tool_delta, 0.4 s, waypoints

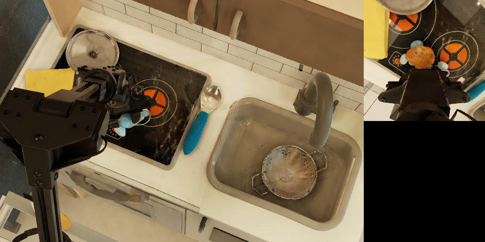R -100 894 313, 1 100 0, 96 -1 27, 23. Camera 989, 0 95 32, 100 0 0

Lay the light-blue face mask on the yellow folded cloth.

R500501467500500501477
